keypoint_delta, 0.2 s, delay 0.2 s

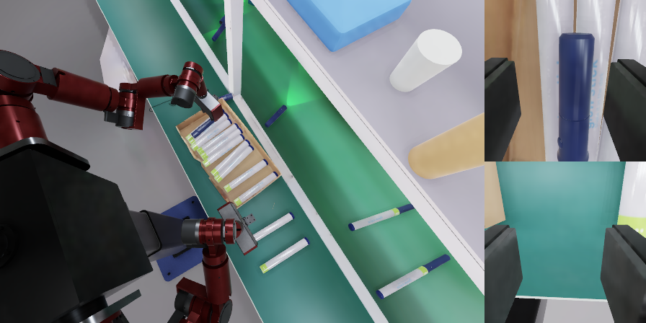R 10 834 25, 10 99 8, 53 1 -85, 38. L -120 849 464, 5 100 5, 69 0 -72, 39. Camera 940, 2 96 29, 100 -2 0

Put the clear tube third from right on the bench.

R447524585484501497504499501 L500500500497500504503500497
